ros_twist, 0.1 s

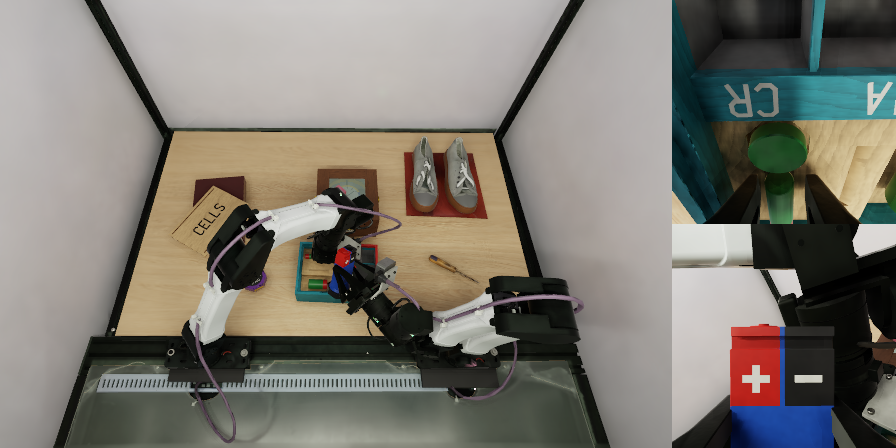R 145 -28 216, 77 62 13, 60 -65 -46, 42. L 247 31 57, 1 21 -98, -100 5 0, 26. Camera -179 -1 961, 50 -1 -86, 0 -100 1

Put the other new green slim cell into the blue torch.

right_twist: {linear: {x: 0.000, y: 0.000, z: 0.000}, angular: {x: 0.00, y: 0.00, z: 0.00}}
right_gripper: {position: 0.000}
left_twist: {linear: {x: 0.000, y: 0.000, z: 0.000}, angular: {x: 0.00, y: 0.00, z: 0.00}}
left_gripper: {position: 0.022}
